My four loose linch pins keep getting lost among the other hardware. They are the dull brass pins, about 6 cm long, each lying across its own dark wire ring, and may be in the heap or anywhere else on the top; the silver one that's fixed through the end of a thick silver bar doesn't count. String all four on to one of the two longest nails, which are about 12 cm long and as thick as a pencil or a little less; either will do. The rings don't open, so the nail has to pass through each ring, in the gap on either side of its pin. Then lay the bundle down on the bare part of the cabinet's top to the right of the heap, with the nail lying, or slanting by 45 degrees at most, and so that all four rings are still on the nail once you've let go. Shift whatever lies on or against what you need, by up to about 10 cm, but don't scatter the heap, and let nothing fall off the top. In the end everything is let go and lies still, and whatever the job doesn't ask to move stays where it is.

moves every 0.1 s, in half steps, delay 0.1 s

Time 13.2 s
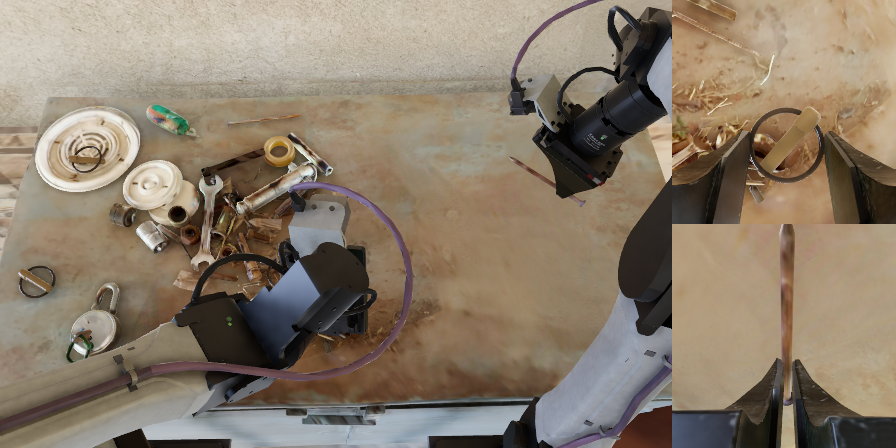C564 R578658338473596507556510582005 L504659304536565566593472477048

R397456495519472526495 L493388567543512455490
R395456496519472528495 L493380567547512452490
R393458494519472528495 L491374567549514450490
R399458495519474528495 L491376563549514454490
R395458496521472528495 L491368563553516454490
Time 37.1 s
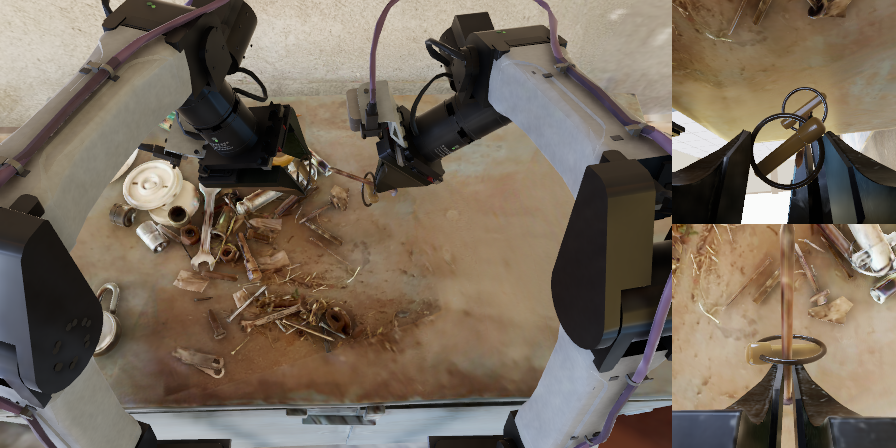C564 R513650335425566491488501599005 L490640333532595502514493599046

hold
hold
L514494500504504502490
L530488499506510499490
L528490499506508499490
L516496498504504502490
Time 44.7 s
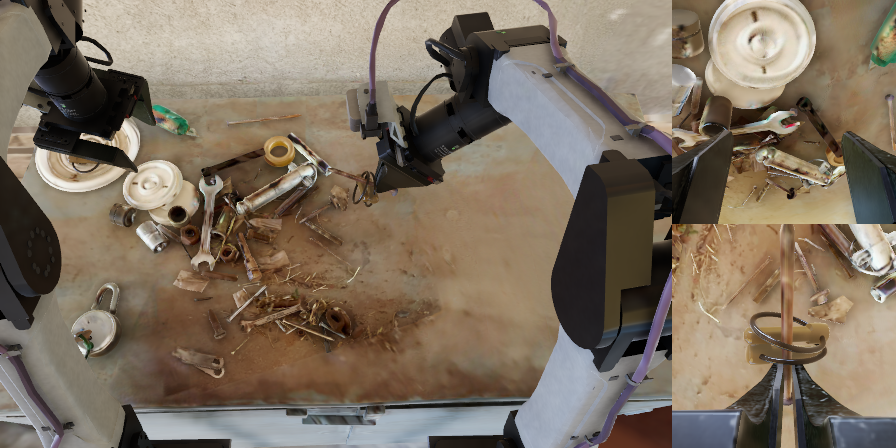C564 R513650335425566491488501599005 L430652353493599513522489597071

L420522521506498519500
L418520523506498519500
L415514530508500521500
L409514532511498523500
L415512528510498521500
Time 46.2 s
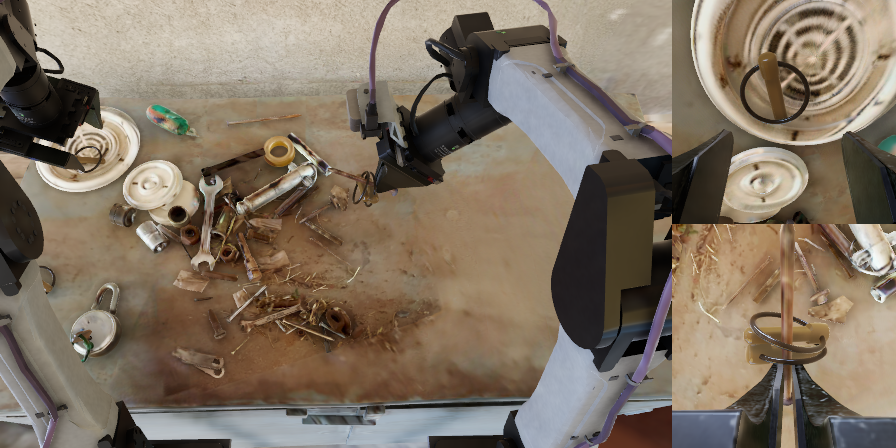C564 R513650335425566491488501599005 L405665361478596517522488597071

L470506505501498508500
L474504505501498508500
L478500504501498508500
L480498502503498508500
L480498502503498506500
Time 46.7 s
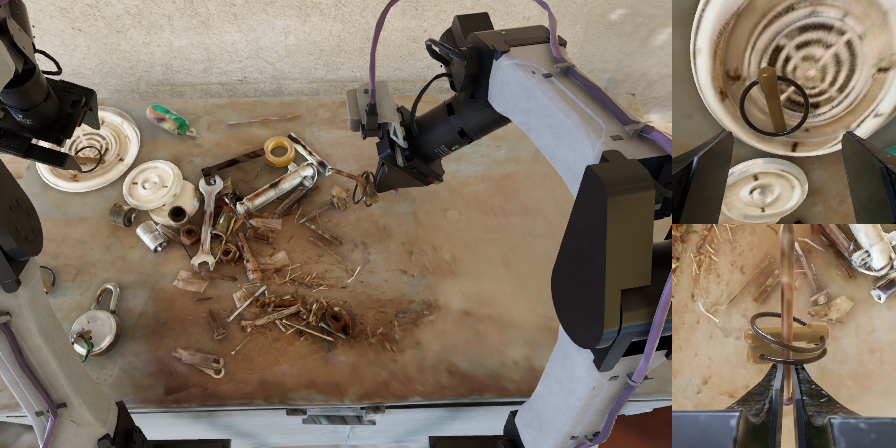C564 R513650335425566491488501599005 L403666362477596516522489597071

L480498502503498506500
L484500500
L488500499
L494500501
hold
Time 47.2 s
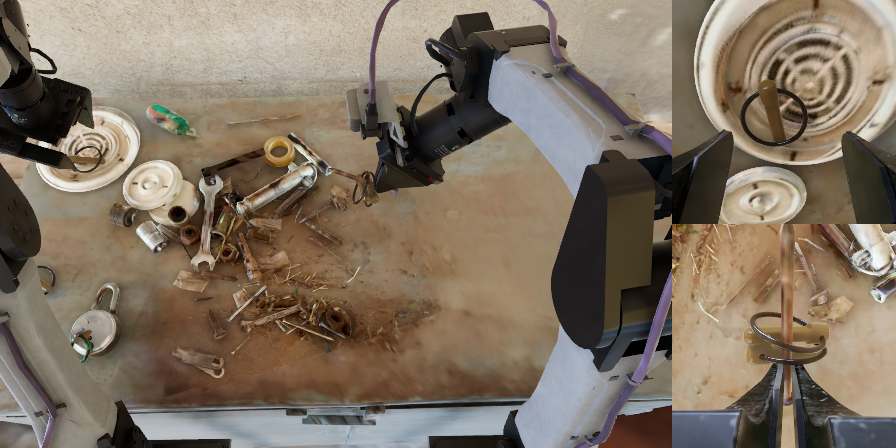C564 R513650335425566491488501599005 L401666362475595518521488597071

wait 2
L502502496498486496500
L500504496497470492500
L499506494495458489500
L501506490494450487500
L504508483490446483500
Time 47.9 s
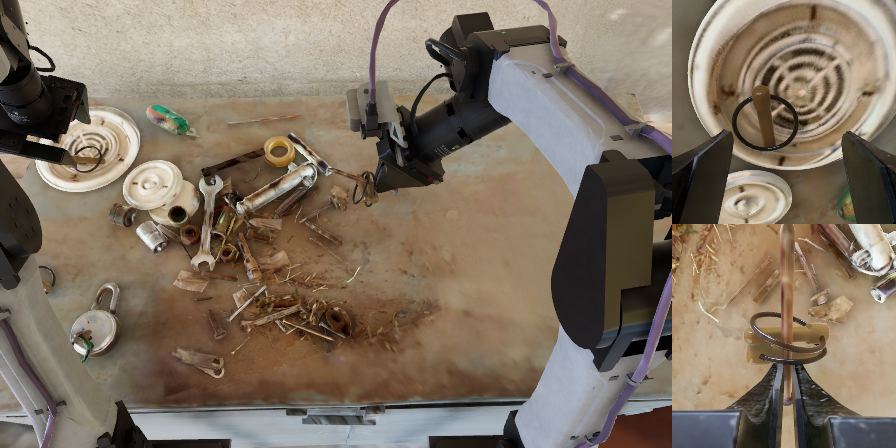C564 R513650335425566491488501599005 L400666364474595516511486598071

L506508479490444483500
L506508479490442483500
L509508475488442481500
L509508475488442481500
L511508477488444479500
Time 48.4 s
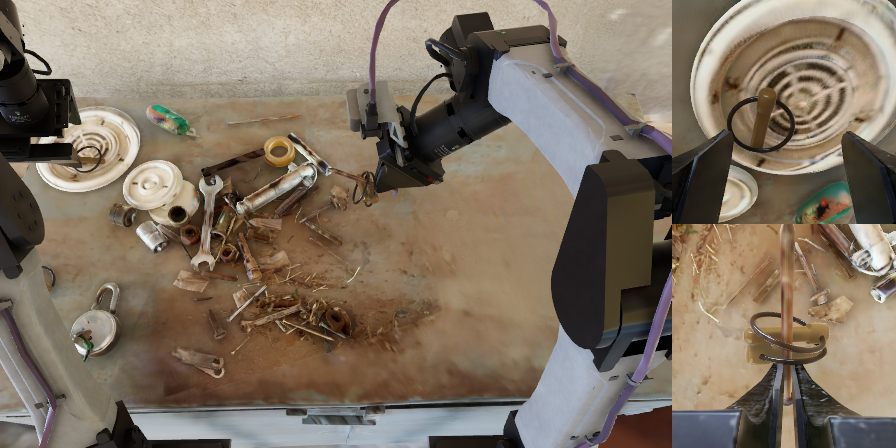C564 R513650335425566491488501599005 L398666364477597507480488597071

L515510474488444479500
L517508476489444477500
L522508477490458479500
L524504479492472481500
L524512481490482483500
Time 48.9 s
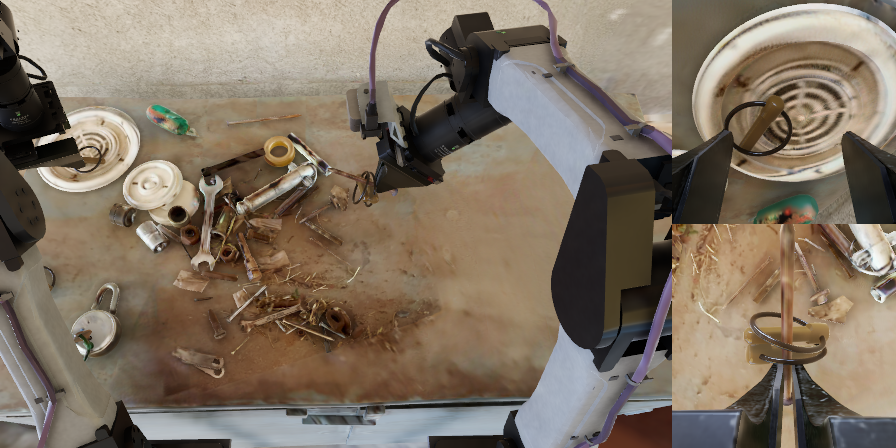C564 R513650335425566491488501599005 L397667363481598499453492588071

L524516481490488485500
L524522481488492485500
L524524481488494485500
L524524479488494485500
L524524481488494485500
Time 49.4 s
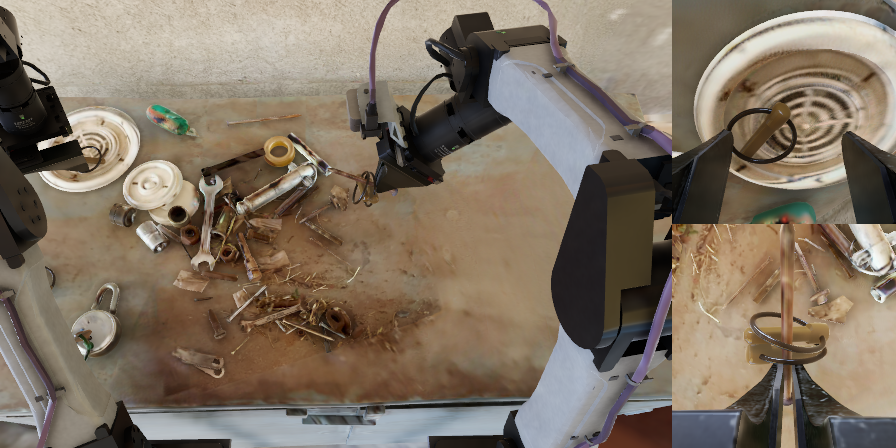C564 R513650335425566491488501599005 L397670362483598496450495586071

L524516481489494487500
L522514481490494487500
L522510483490494487500
L522510483490494487500
L522510483490494487500
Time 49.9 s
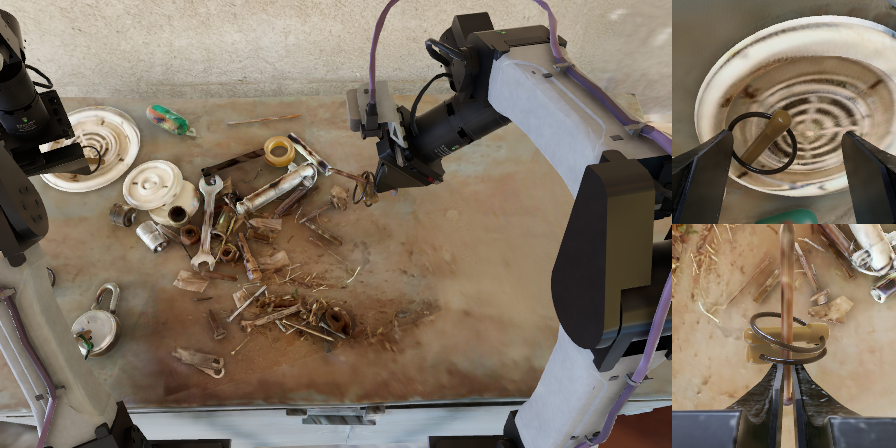C564 R513650335425566491488501599005 L397671362484599495450496586071

L522510483492494487500
L522510483493496489500
L518510484493498491500
L515508486493498493500
L511508489496500496500
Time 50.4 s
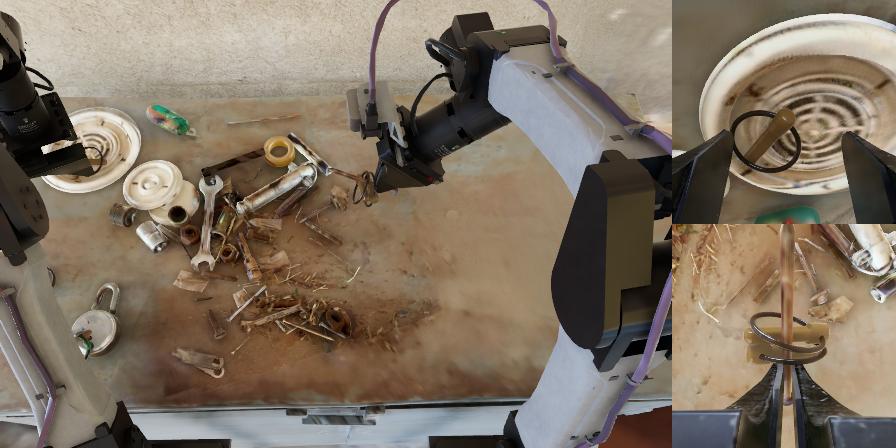C564 R513650335425566491488501599005 L399672361488599493447500585071

L504502496
L500496500
L498496500
L498496500
L498496500
L500496500
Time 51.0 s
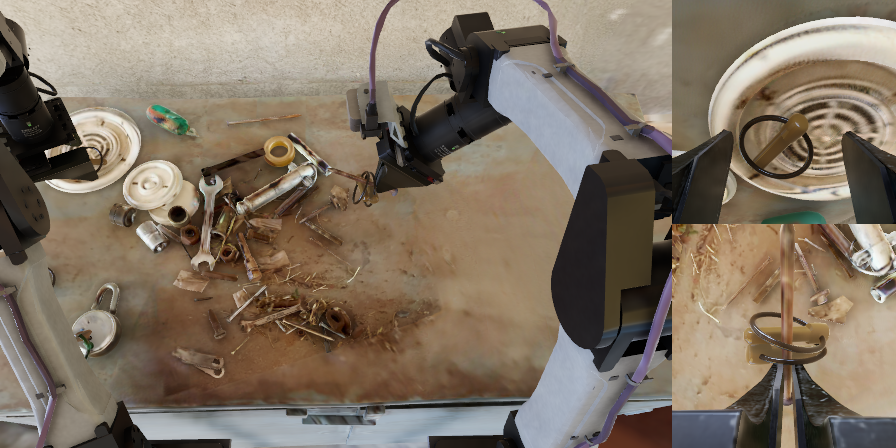C564 R513650335425566491488501599005 L400673359489599491447502585071

L500496500
L500496500
L498496500
L500496500
L500496500
L506496497498494500493
L509498495496488498493
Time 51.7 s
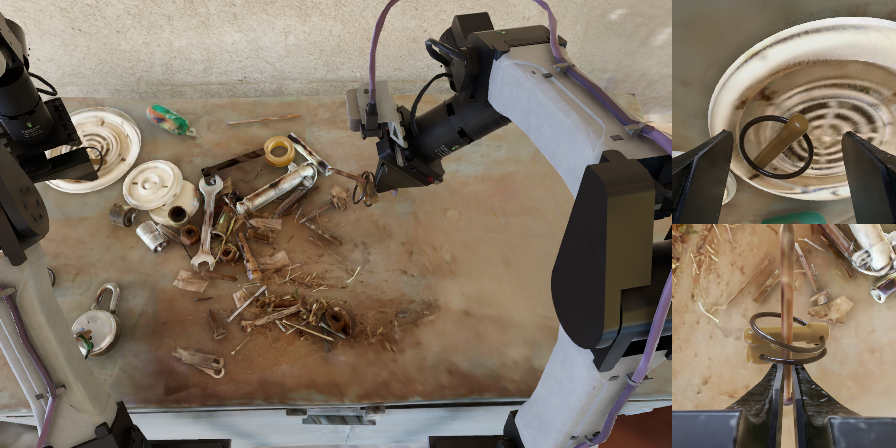C564 R513650335425566491488501599005 L400673360489599491447502585070

L511500493494484499495
L511500493494486499500
L511500493494490499500
L509500493494494499500
L507500493494498499500
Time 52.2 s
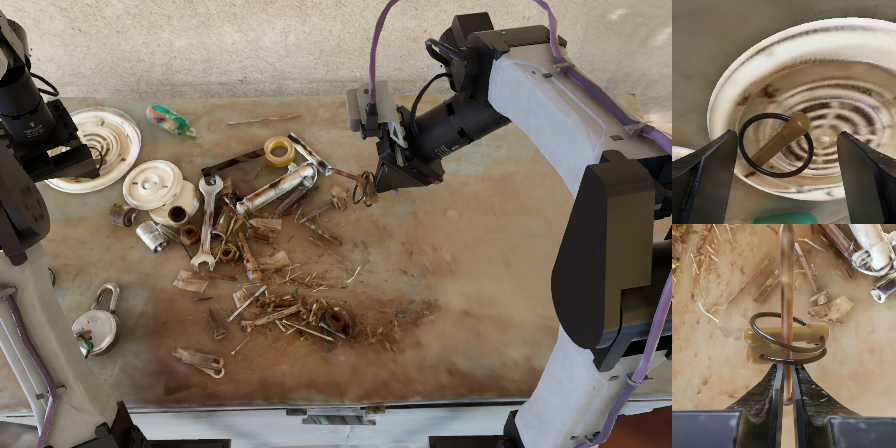C564 R513650335425566491488501599005 L400673360490599490442502581065

L507500493494498499500
L507500491494498499500
L506500495
hold
L499502506
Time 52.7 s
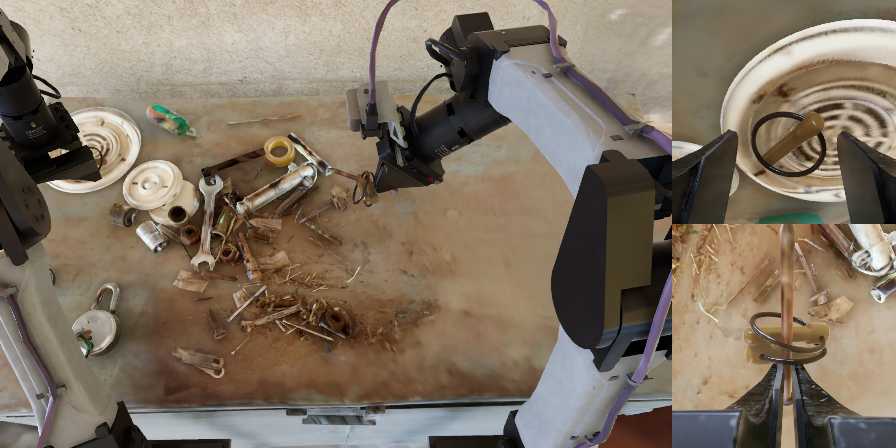C564 R513650335425566491488501599005 L401673358491599487441505580065

L495502509
L495504509
L495502507
L495502507
L495502507
L495502507
L495502507
L495504507504500502495
L495504507504500502495
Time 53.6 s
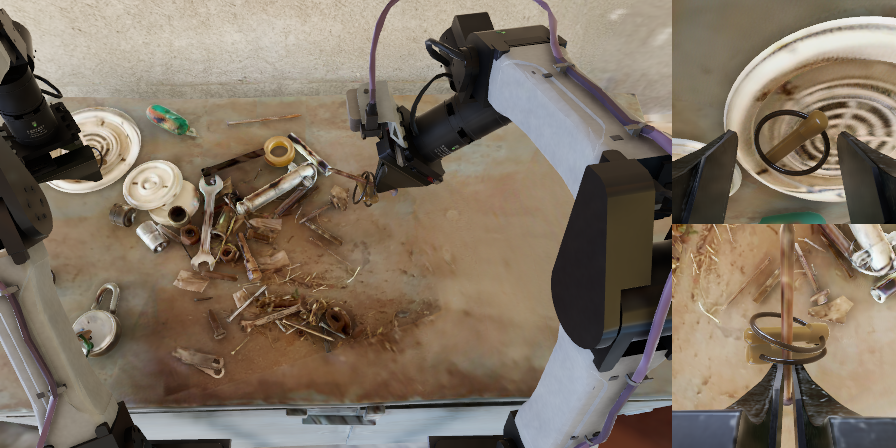C564 R513650335425566491488501599005 L402673358491599487441506580064

L496504504502500502467
L500504498500500500469
L501504494498500500481
L501504494498500500484
L501504494498500498484
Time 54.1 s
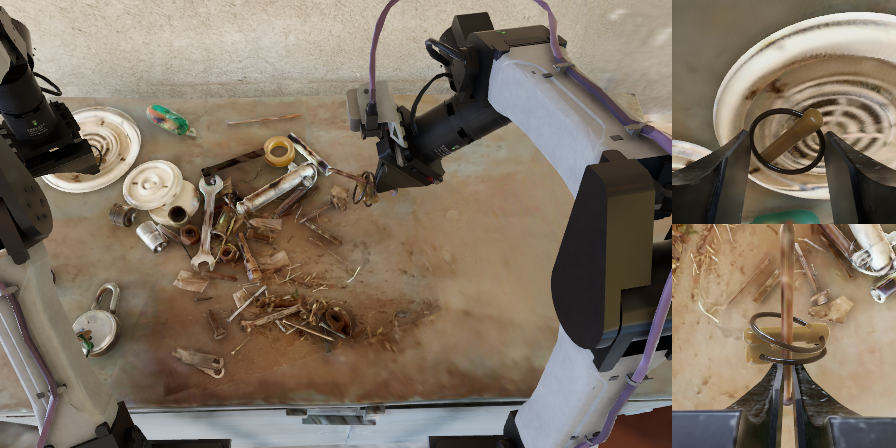C564 R513650335425566491488501599005 L401673359490599489441503580047

L501504494498500498484
L513458490498502498490
L525414489498504496490
L550404478499508492490
L574404474503512488490
L594420459502514482490
L577424467506512483490
L576420475512510483490
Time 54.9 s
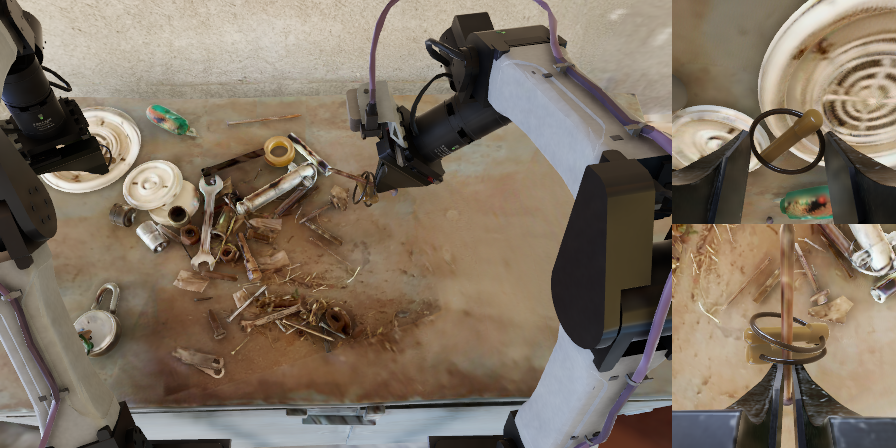C564 R513650335425566491488501599005 L410666355493599485445508583047

L580424475514512480490
L594426473514514478490
L579430489518514482490
L580430493520514482490
L581432489520514480490
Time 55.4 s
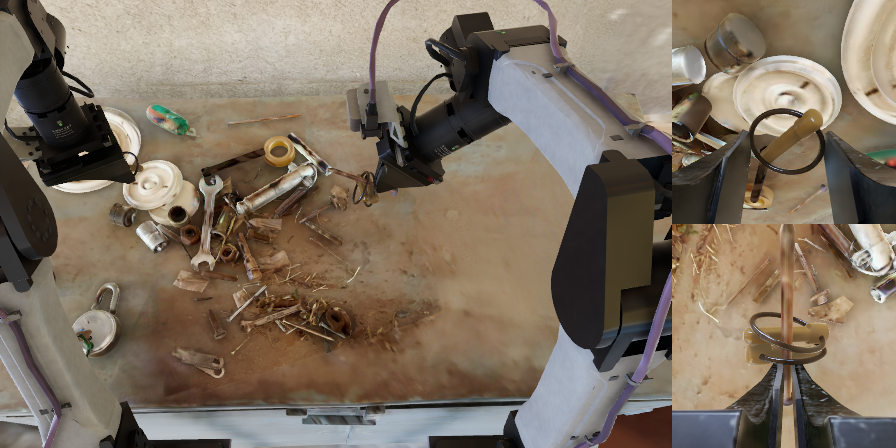C564 R513650335425566491488501599005 L423661349501599485450514586047

L591430482520516478490
L578432491520514480490
L581430491520514480490
L583432489520514478490
L596432479519516476490
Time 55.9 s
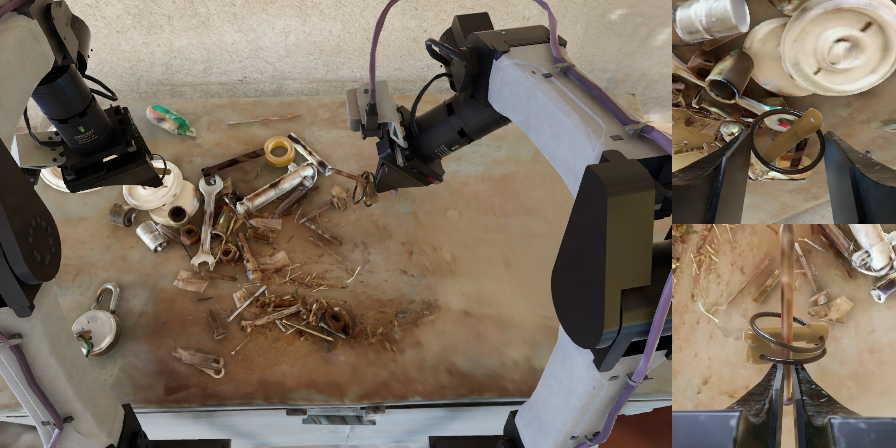C564 R513650335425566491488501599005 L436657344509599488457515589047

L581434487518514478490
L581432487519512476490
L583434485517512476490
L594434475517514474490
L583434485517512476490
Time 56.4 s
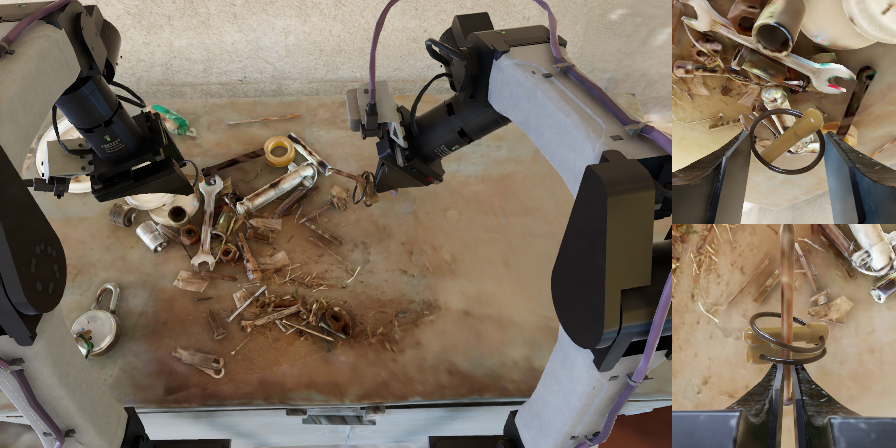C564 R513650335425566491488501599005 L449653339517598489466516593047

L583434485517510476490
L585434482517510474490
L596434475517510472490
L583434483515508474490
L583432485515508474490
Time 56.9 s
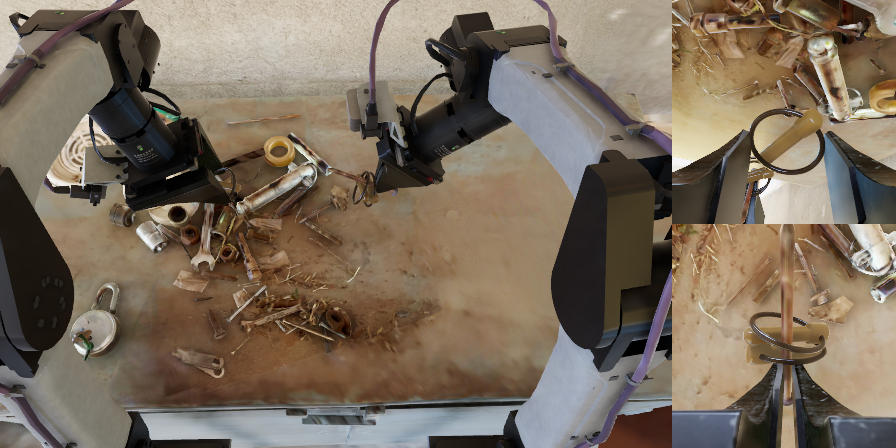C564 R513650335425566491488501599005 L464649334524596490476516596047

L585432482515508472490
L592434476515510472490
L584434478515508472490
L575436490515508474490
L566440497513506476490
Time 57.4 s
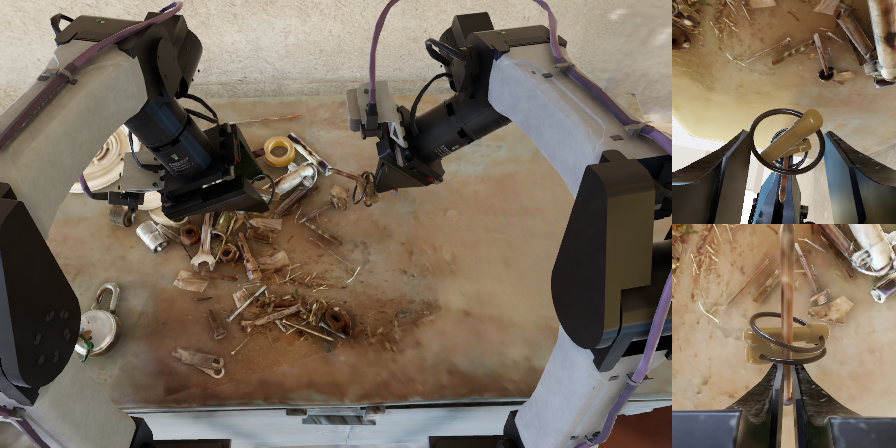C564 R513650335425566491488501599005 L477646329532594490484515597047

L562442499514508478490
L558442500514508480490
L551442502514506480490
L545442505514506482490
L541442507514504482490
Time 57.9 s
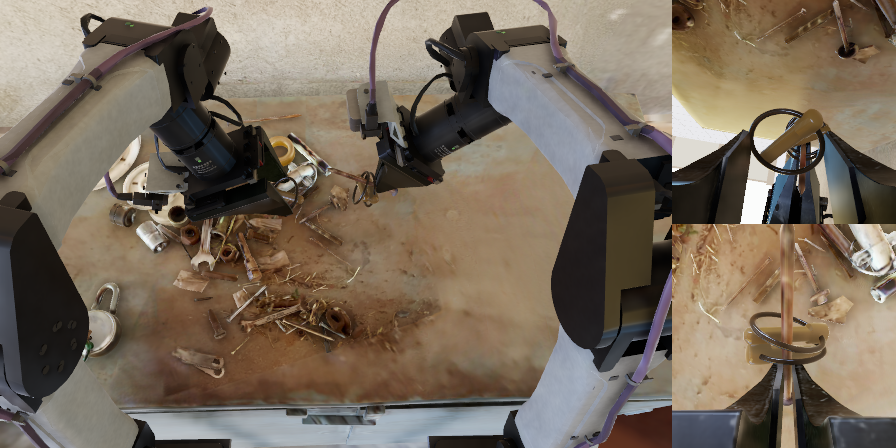C564 R513650335425566491488501599005 L484645328534593490489515598047

L541440509514504482490
L542440511514504480490
L542438511514506480490
L538442512514504482490
L531444511512504483490
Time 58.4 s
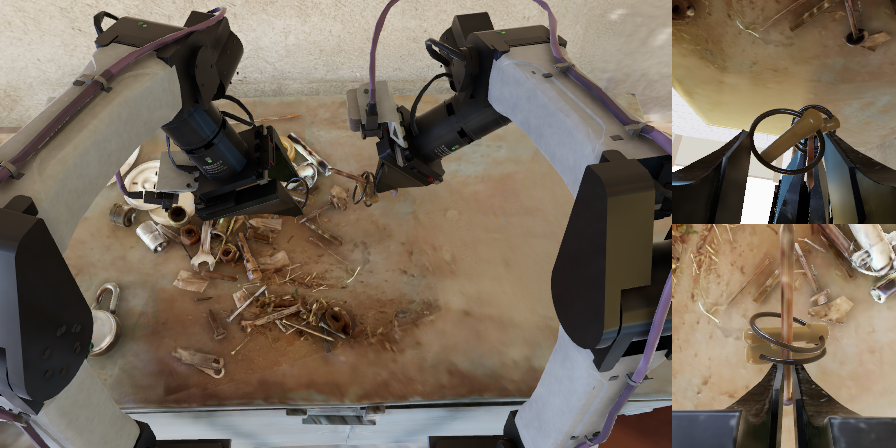C564 R513650335425566491488501599005 L488644327535593490492514599047

L527448511512502483490
L523448511510502483490
L523448511510502485490
L523450511510502485490
L521458506509502487490
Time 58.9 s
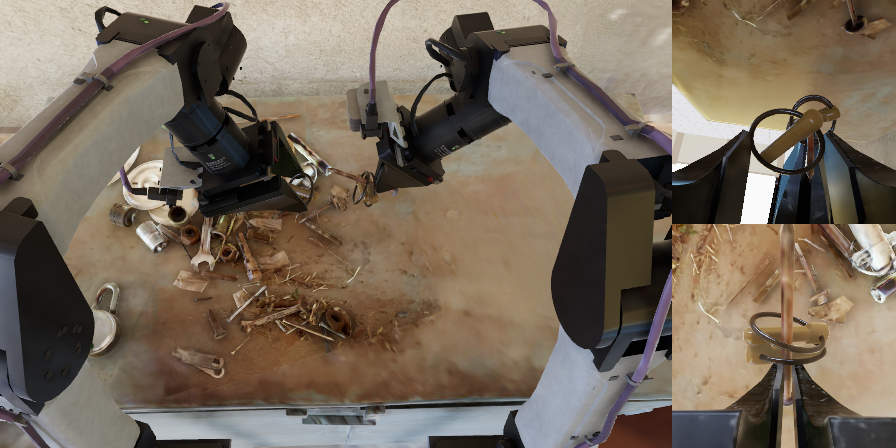C564 R513650335425566491488501599005 L489641328537592492492512599047

L514472496505500489490
L508480495503500494490
L502484498
L500490498
hold
